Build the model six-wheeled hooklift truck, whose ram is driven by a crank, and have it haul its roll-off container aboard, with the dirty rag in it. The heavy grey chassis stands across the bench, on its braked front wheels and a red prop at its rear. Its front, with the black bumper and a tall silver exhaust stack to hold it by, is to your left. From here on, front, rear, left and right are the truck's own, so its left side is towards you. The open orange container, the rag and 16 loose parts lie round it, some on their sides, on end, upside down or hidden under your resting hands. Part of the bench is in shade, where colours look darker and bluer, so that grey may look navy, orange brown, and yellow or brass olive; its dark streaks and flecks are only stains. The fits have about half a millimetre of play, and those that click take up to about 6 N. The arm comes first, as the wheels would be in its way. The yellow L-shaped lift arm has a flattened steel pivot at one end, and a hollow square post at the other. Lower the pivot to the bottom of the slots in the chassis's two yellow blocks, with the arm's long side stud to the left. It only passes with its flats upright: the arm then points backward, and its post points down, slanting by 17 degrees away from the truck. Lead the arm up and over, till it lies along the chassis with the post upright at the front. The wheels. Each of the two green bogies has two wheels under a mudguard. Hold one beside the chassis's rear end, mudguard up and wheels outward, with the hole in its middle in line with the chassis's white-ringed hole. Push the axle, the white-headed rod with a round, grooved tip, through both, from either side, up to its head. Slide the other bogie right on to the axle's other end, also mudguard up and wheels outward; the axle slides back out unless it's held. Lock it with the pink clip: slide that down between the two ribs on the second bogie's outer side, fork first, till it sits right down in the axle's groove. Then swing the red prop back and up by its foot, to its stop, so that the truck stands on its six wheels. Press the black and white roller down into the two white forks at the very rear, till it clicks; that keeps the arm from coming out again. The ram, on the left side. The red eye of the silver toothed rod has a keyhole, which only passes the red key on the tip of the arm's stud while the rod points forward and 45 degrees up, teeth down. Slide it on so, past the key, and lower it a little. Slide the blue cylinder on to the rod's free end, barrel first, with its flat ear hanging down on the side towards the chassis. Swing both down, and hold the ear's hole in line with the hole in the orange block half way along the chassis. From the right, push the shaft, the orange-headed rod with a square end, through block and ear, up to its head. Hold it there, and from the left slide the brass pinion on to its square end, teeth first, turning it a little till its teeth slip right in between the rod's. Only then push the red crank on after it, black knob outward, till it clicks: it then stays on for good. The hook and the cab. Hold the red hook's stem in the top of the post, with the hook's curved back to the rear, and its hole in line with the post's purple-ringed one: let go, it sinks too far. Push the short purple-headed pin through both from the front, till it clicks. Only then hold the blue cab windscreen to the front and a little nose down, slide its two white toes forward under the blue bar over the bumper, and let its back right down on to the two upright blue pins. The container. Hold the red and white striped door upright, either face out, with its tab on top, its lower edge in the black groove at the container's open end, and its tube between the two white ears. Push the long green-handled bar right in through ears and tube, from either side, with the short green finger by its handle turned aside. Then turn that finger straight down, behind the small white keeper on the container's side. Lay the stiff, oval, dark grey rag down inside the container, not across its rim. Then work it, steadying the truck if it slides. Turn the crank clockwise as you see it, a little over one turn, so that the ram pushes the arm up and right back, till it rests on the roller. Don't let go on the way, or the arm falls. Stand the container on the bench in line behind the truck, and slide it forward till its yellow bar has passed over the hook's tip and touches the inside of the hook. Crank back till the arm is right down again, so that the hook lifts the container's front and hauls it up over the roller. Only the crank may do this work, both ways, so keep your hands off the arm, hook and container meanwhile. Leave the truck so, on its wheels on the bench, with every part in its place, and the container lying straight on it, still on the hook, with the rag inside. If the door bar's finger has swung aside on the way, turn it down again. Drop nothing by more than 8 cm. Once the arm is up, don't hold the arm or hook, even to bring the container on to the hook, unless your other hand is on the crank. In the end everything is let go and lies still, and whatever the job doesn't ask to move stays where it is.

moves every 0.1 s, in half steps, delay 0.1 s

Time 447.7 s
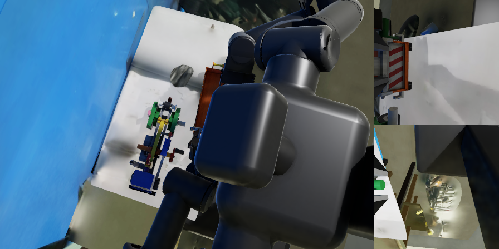C579 R532773295488573432485431429025e597693361 L517771296515577562402501522037e477710192

L494494507
L494494507
R501496506 L494488507
R502490510 L494482507
R505476520 L493464510
R506466528 L493450510
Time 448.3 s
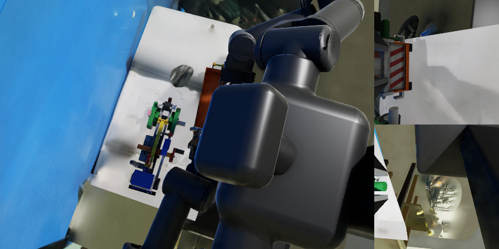C579 R532770298488573432485431429025e599689363 L517767296515577561402502522037e478711193

R515460524506502499540 L494456516498492492489
R526456512512504497540 L496472520492484484489
R527440525515506495540 L495480527486476474492
R521428545521508497540 L496480528480472465500
R490442575526510495531 L489476534479464459500
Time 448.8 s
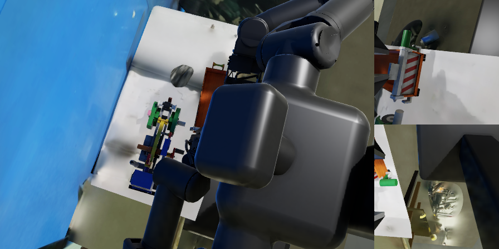C579 R535757305486580442480440422082e601679369 L519762298523581554403523507027e482714198

R466458593529510491516 L488476536479460455500
R439484603531510495500 L487480534480458452500e513510527
R429502599531510495500 L485480534480456452500e501502517
R421520596530510493500 L477484531481456454500
R418532589529508491500 L482484533487454453500
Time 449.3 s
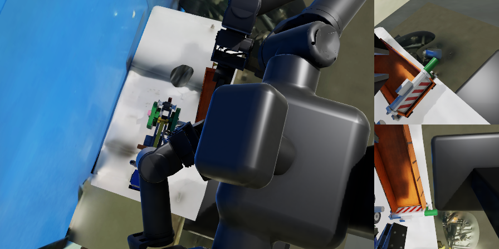C579 R520754329487593466467464413099e592670379 L518756305541576550428561467027e488719204

R438532566524506491500 L484490523492462464500
R457528551518504492500 L485492516496472473500
R455526536513504494500 L484492512498474477500
R447524533513506499500 L484492512498474477500
R441540538516508497500 L482486513502464466500e527504468
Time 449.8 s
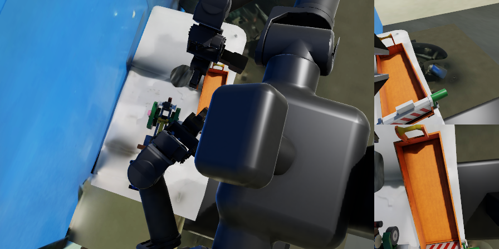C579 R508763343493598484460482410099e575676384 L516753310548566559459575449027e496721200

R436556543520508491500 L475482514504454456500e541506455
R441554529516506492500 L473484504510454454500
R450546521514504496500 L474478501516454453500
R471536513511504495500 L470480487516456453500
R481526507506504495500 L471478480518456452500
